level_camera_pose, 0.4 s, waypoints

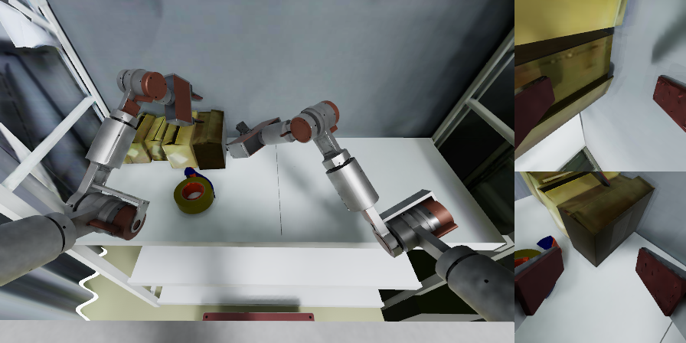R -71 481 559, -58 60 55, 69 -1 73, 63. L -224 480 746, 36 68 63, -7 -66 75, 84. Base. Head 0 48. Camera 660, 0 75 67, 100 0 0
R482620390442560555569499573063 L444620437536568563493434575084 B500500500 E500500

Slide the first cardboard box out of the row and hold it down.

R488617395445557561574500567063 B500500499
